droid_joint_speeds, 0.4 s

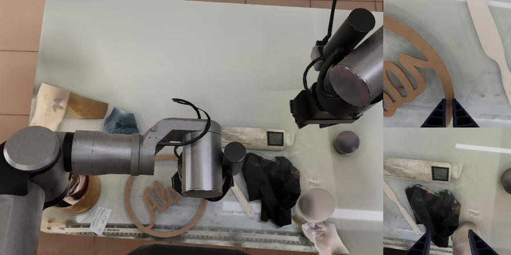R joints -69 -60 34 -93 -85 107 -52, 404 -235 206, 6 9 -99, 11 -99 -8, 40. L joints -79 24 -74 -93 73 83 -6, 292 -40 30, 1 -4 -100, 15 -99 4, 9. Camera 134 -23 1035, 29 2 -96, 6 -100 0

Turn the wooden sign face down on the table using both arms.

[0.41, -0.15, -0.14, 0.08, -0.72, -0.63, -0.32, 0.61, 0.34, 0.88, 0.60, -0.91, 0.17, -0.36, 0.20, 1.00]
